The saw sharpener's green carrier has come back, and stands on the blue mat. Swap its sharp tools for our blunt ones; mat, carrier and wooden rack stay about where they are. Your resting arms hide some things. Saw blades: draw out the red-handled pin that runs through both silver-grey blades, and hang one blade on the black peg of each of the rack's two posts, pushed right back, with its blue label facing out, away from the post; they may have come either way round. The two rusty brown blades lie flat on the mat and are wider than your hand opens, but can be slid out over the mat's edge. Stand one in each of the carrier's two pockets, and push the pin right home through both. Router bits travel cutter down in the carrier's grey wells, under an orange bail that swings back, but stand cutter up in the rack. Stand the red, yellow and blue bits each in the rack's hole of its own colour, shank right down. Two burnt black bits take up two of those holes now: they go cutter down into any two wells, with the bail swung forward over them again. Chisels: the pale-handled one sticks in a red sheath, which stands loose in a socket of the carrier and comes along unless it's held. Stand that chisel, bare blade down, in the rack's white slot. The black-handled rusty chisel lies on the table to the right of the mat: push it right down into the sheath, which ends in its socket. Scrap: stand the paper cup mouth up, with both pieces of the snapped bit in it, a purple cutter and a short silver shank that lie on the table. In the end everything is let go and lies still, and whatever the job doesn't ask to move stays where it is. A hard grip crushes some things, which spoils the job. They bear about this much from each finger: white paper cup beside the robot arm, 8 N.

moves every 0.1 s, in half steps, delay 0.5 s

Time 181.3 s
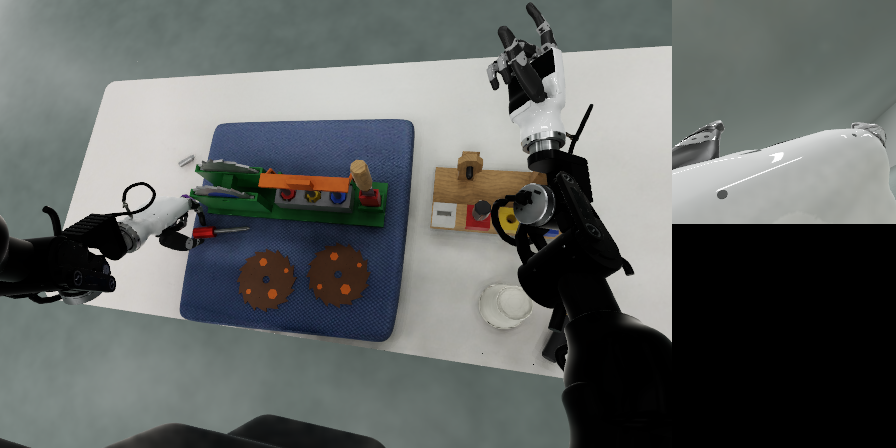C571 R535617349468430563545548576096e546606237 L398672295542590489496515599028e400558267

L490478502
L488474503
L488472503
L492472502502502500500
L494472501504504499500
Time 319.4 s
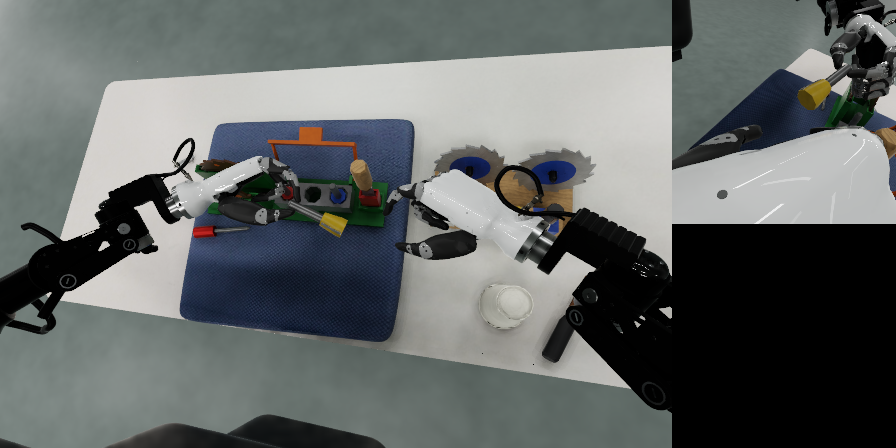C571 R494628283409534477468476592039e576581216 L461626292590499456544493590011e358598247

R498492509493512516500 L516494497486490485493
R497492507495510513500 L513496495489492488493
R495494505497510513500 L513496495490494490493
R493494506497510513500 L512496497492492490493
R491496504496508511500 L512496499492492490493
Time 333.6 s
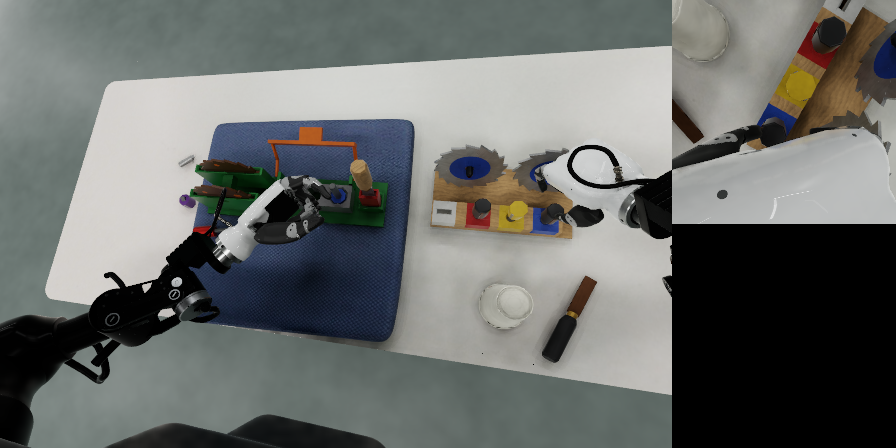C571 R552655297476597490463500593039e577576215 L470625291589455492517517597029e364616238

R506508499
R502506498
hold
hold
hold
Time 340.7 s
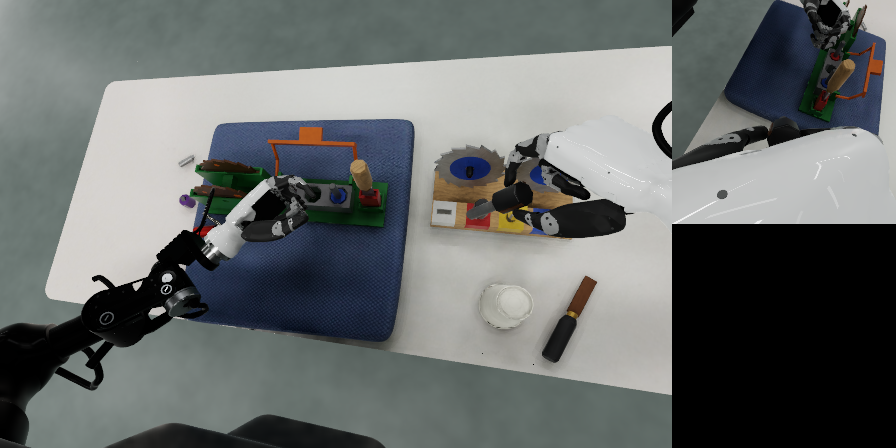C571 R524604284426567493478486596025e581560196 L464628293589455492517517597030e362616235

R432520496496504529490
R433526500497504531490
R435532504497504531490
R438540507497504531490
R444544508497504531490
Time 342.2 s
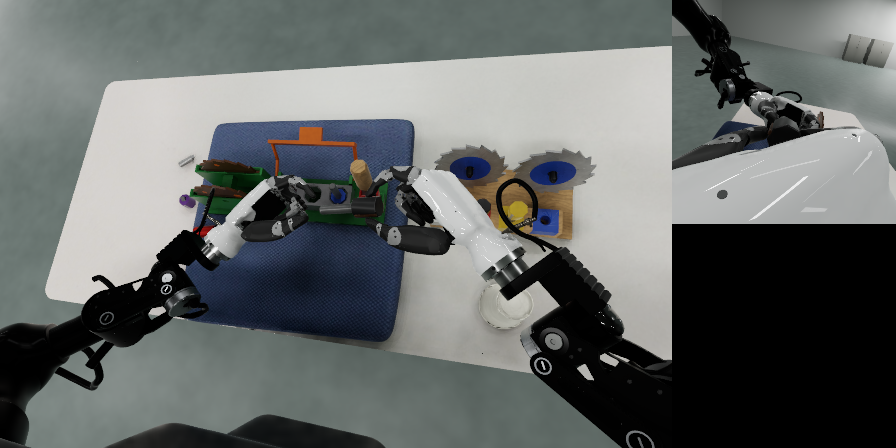C571 R486617287400506505504482598025e576588212 L464628293589455492517517597030e362616235

R495510507499502506490
R495512507499502506490
R497506505
R500502502
hold
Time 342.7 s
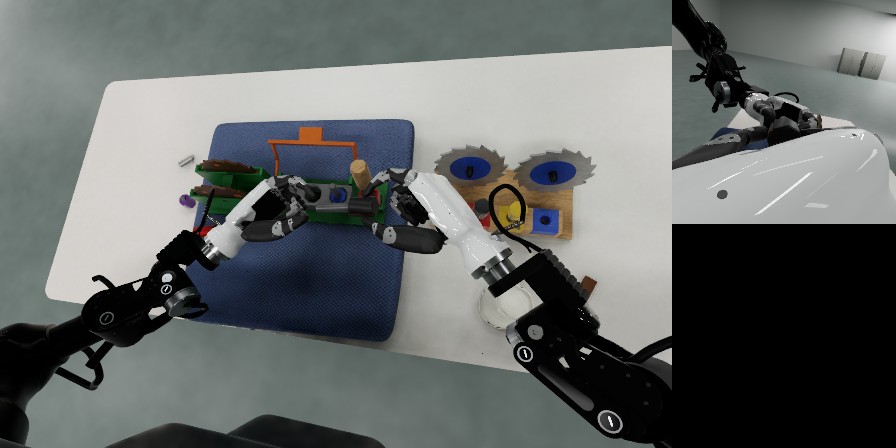C571 R485621289400499506506482598025e574594214 L464628293589455492517517597030e362616235

hold
hold
L504500501498498498500
L510498500497498497500
L514498497
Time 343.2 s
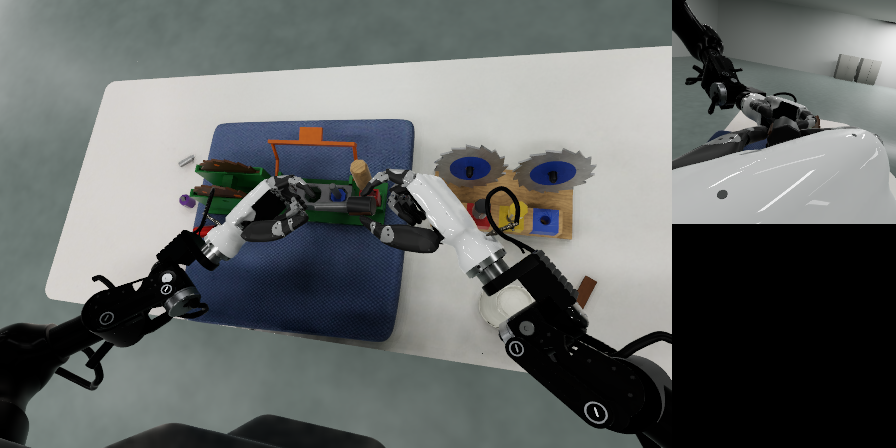C571 R484623289400496507508483598025e572596214 L464628293589455492517517597030e362616235

L514498497499502496500
L512498497
L512498497499500496500
L512498497e512516491
L510498498e510514492
L509500496
L511496496
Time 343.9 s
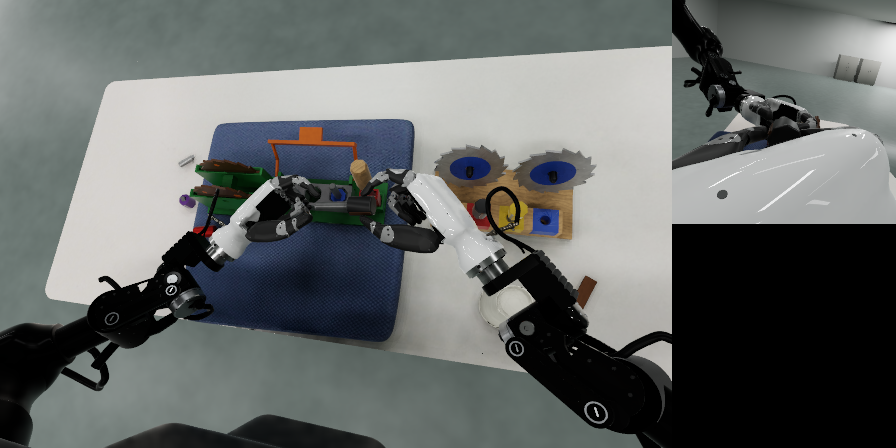C571 R484623289400496507508483598025e572596214 L465628293588453494516517597030e363617235

L512494497
L508496498
L508496498
L510494498
L510494498
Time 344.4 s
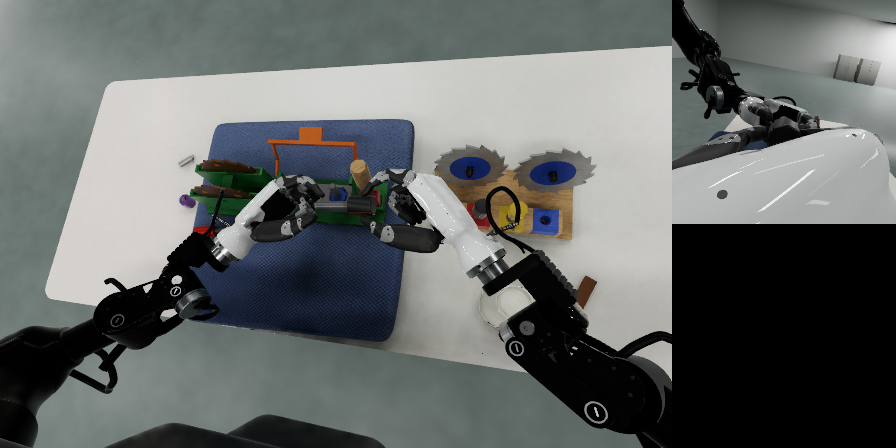C571 R484623290400495507508483598025e572596214 L467627293587452494516518597030e365619234

L510494498
L507496496
L505496497502502498468
L505498497502502498468
L504500499500500500493
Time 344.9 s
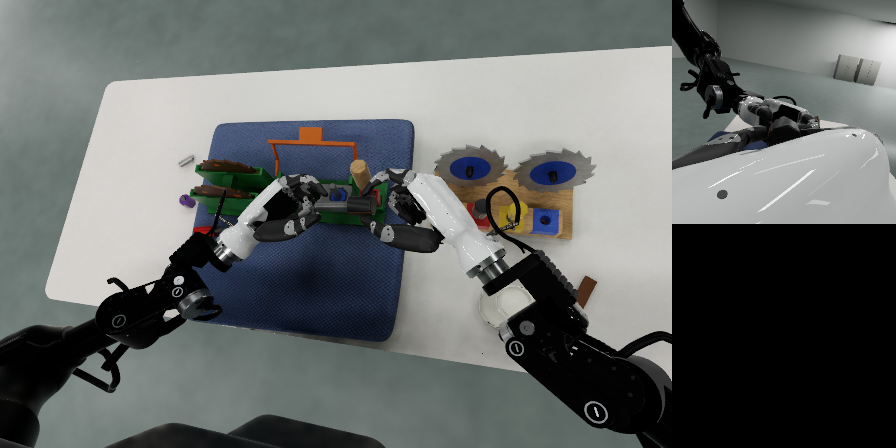C571 R484622290400495507508483598025e572596214 L469627293587452494516518597030e365620235

L503498497500500500493
L503498497500500500493
hold
hold
hold
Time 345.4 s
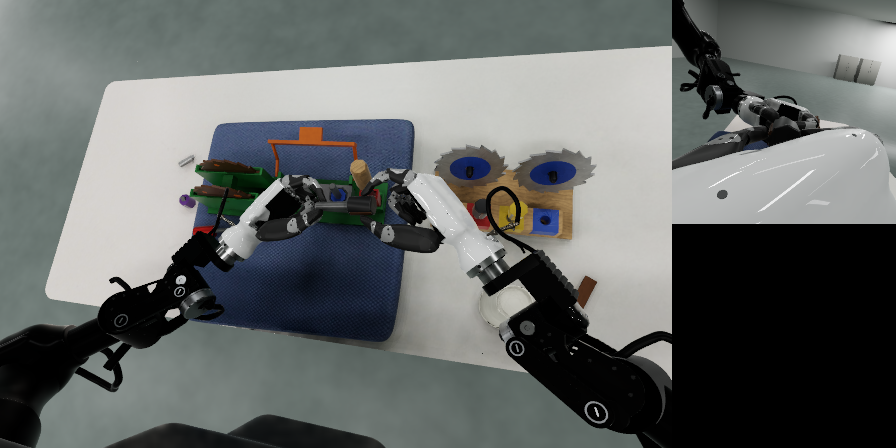C571 R484623290400496507508483598025e572596214 L469626293587451494517517597011e366620235

hold
R500500498498500500525
R500500498498500500525
R500500500500500500515
R500500500500500500505 L497502505
R504500499 L497502505
R506500499 L497500505
R514502499 L486500501503502505493
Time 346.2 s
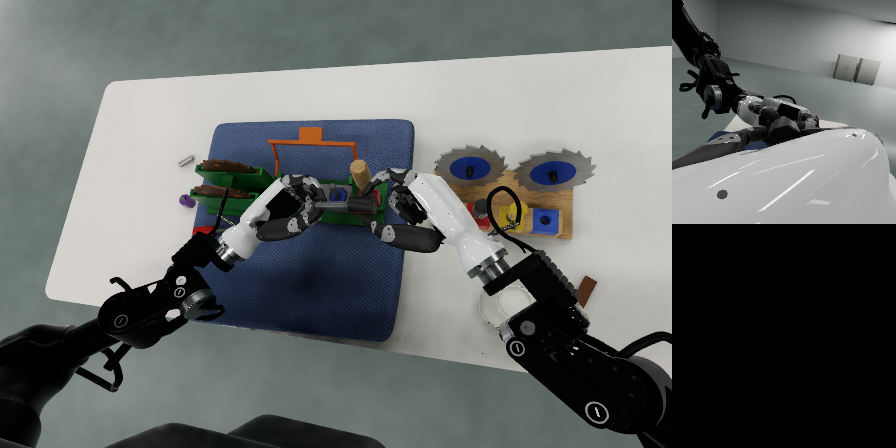C571 R484622290400495507508483598031e572596214 L470626292587451494517517597011e366620235

R520502500 L477502499508504510493
R525502501 L471504500511506512493
R525502501 L469504500509506512493
R527504500 L467504501509506514493
R526504498 L469504498512506516493
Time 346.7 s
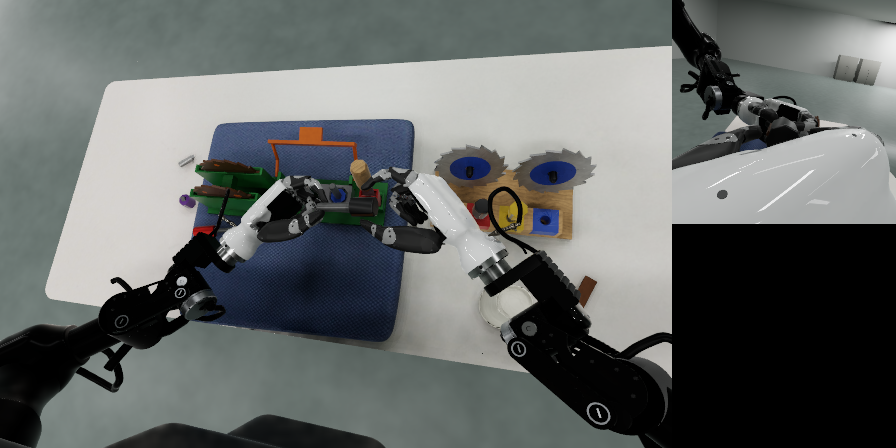C571 R485622289400495507508483598039e573596214 L470626292587451493517517597011e366620235

R516502501 L469504500512506518493
R506500501 L469502500512508518493
L469502500514508519493
L470502502516508519493
L470500502517510523493
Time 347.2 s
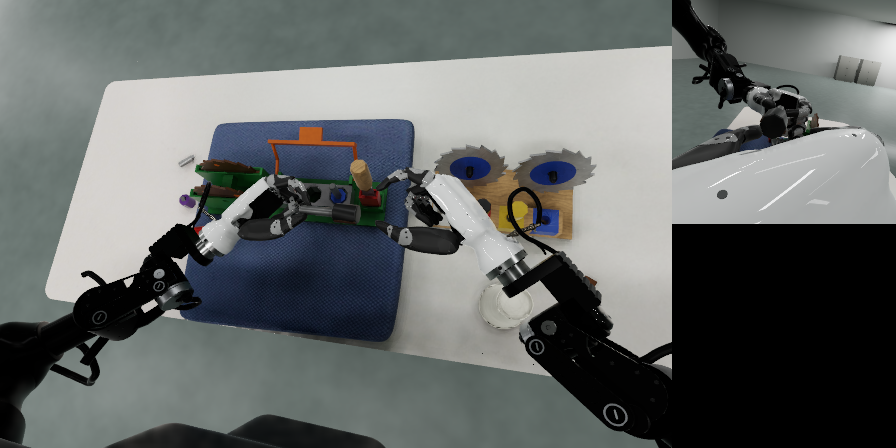C571 R490623289400495507508483598039e574594212 L463627291591462485521511597011e360614236

Re498510492 L468500505520512526493
Re498510492 L471500506522512528493
L473500510522512528493
L480498510523512530493
L483496514523512530493
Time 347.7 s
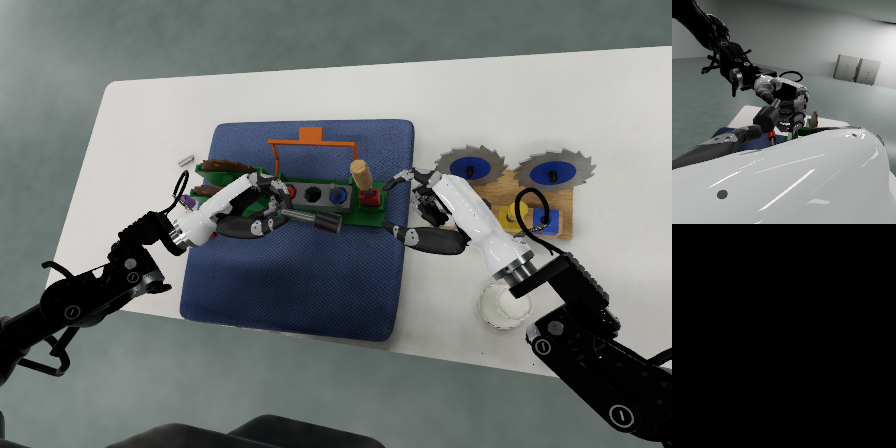C571 R492623289400495507508483598039e575594211 L457627291594480473528503596011e354606237

L488494513523514530493
L493496514523514530493
L497496515522512528493
L499498516522512528493
L504498518524514528493
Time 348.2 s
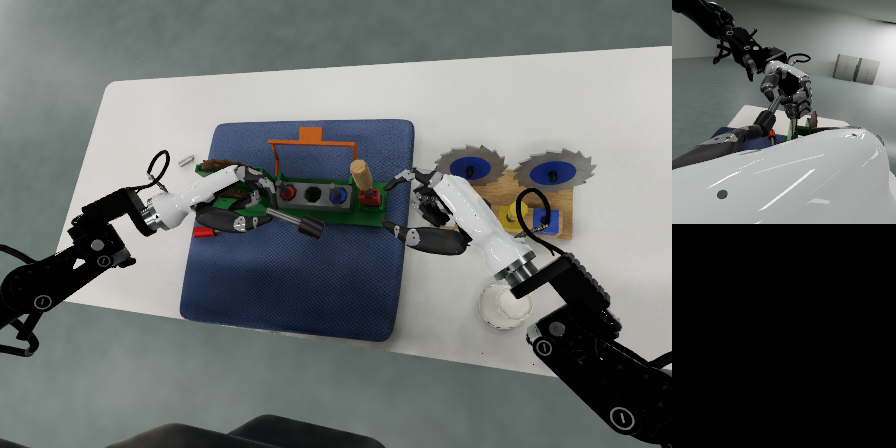C571 R492623289400495507508483598039e575595210 L451628291591510461540494592011e351596239

L508498519524514528493
L512500520522514528493
L514500519522514528493
Re499510494 L515502521522514528493
Re498510492 L515506521522516528493
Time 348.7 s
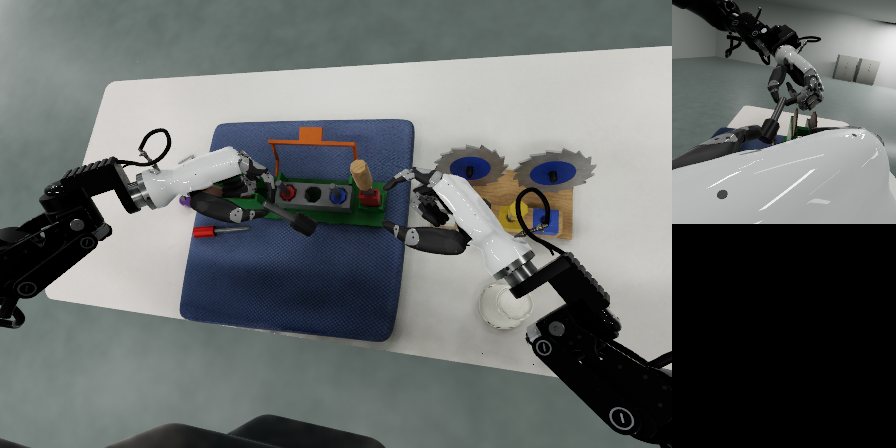C571 R492623289400495507508483598039e575595210 L450629294579542455554489584011e352590244

L515506523522514526493
L517506521519512522493
L511502514513508514493
L509504512511506512493
L505510515512508516493
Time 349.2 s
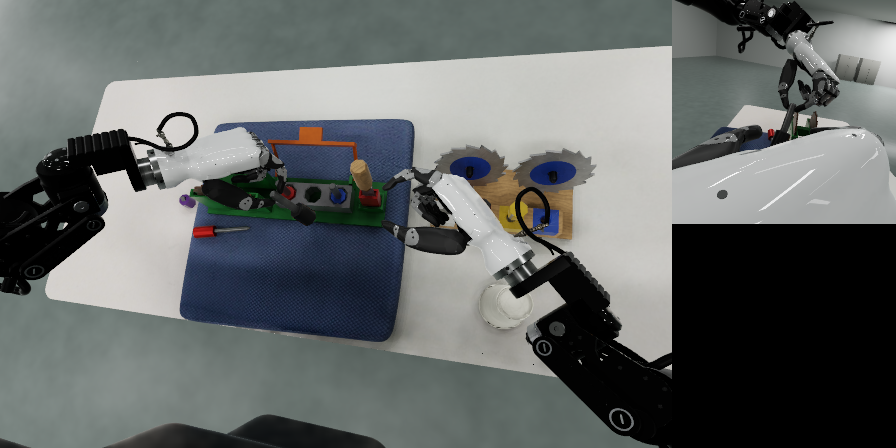C571 R492623289400495507508483598039e575596209 L452632298558570457567490574011e358585251

L509508512511508512493
L509506512510506510493
L504510511508506510493
L504508511508504510493
L506506509506504509493
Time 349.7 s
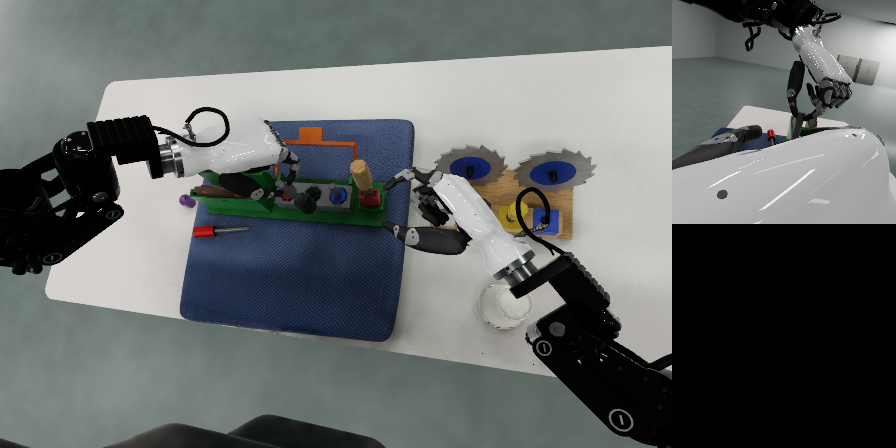C571 R492623289400495507508483598039e574596209 L454635302540584464575493566011e364583257

L504506509506504509493
L504506507506504507493
L504504507506504507493
L502506508505502505493
L501504506505502505493
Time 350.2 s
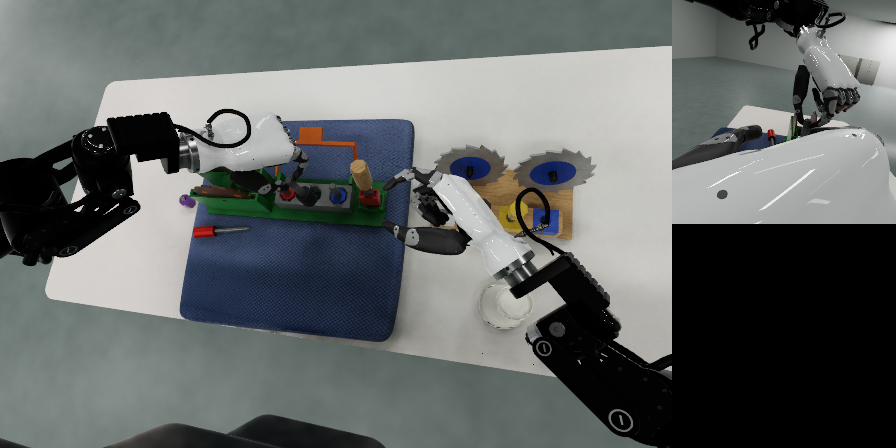C571 R492623289400495507508483598039e574596209 L456637305529591469579496561011e368581260

L501506506503502505493
Re499510494 L501502506
Re499510494 L501504506503502503493
L499506506505502505493
L501504504505502505493
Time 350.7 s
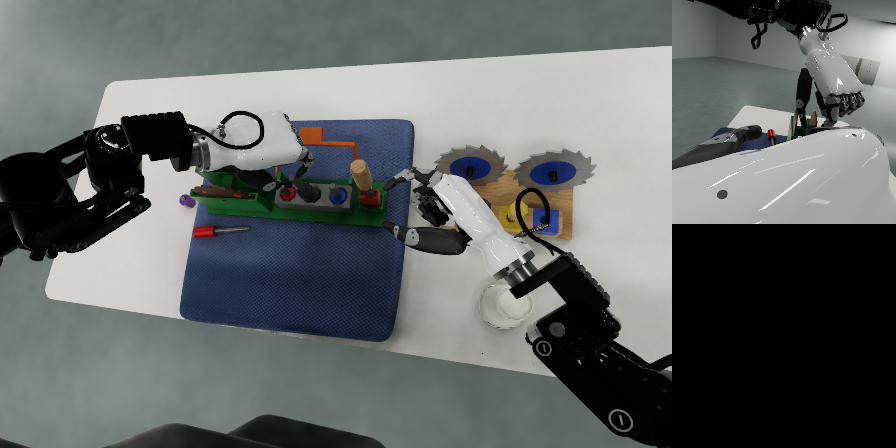C571 R492623289400495507508483598039e574596209 L456639306523593472581497559011e371581262

L501504506503502505493
L501506506503504503493
L501506506505502503493
L501504506505502505493
L501504504
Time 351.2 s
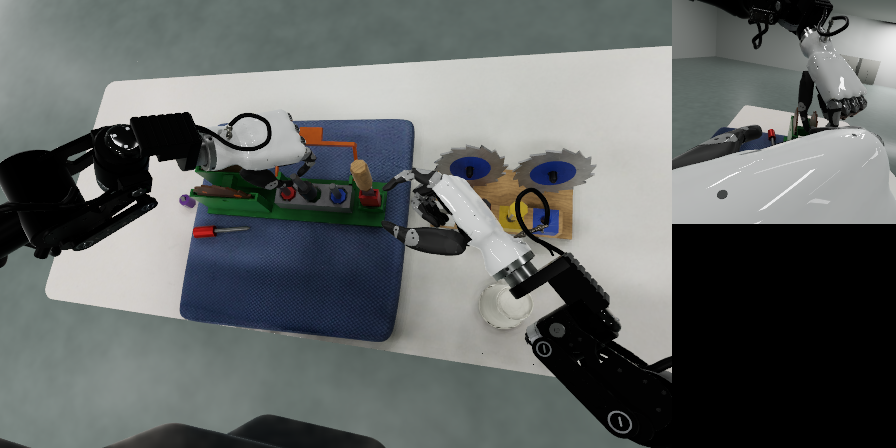C571 R492623289400495507508483598039e574597208 L456640307519595475582499557011e372580263

L500500502
hold
hold
hold
L502504500
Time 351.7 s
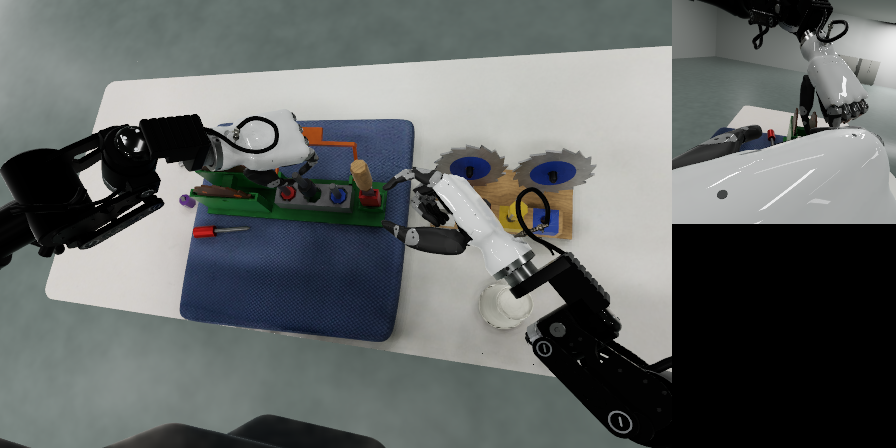C571 R492623289400495507508483598039e574597208 L456642308515596477583500556011e374580263

L502508500
L503508497
L502508498
L502508498
L502508498
L502508498
L500510500
L500510500
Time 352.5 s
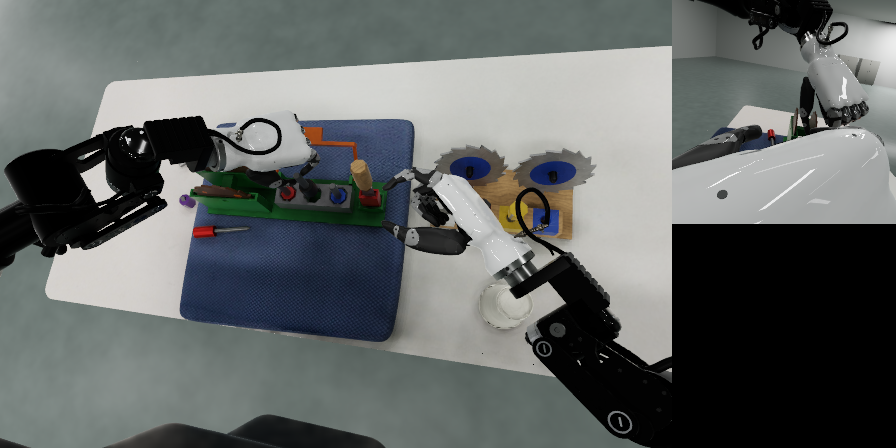C571 R492623289400495507508483598039e574597208 L456643308514596478583500555011e374580264

L500510500
L500510500
L500510500
L500510500
L500506500
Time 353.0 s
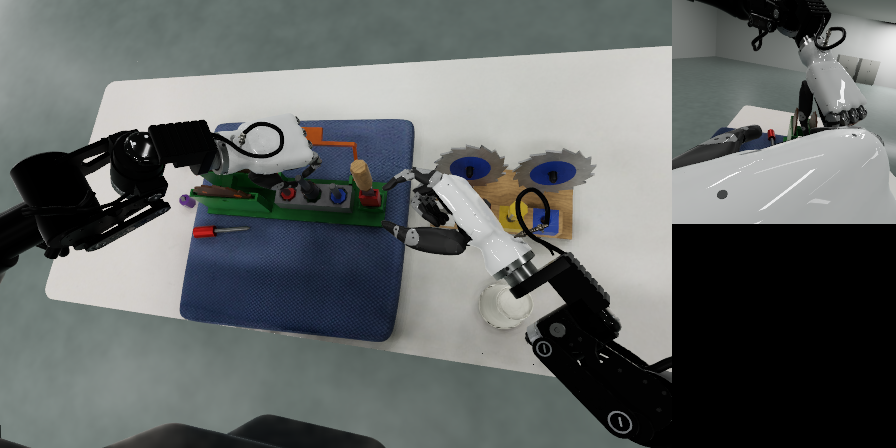C571 R492623289400495507508483598039e574597208 L457645308514596478583500555011e374581263

L500504500
L500504500
L500506500
L500506500
L500504500
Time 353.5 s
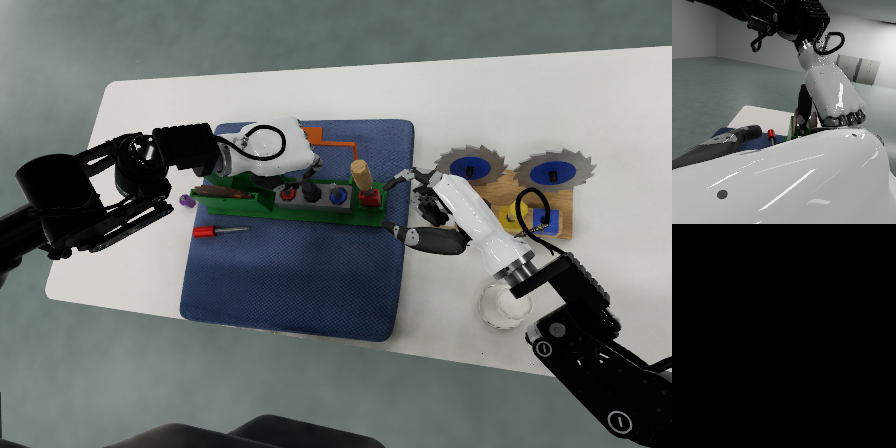C571 R492623289400495507508483598039e574597208 L457646308515596478583500555011e375582264

L500504500
L500506500
L500506500
L500504500
L500504500
L500506500
L498506500
L498498500
L500490500
L500484500
L500480502
L498486502
L498494500
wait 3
L500502498498500498493
L499504496496500499493
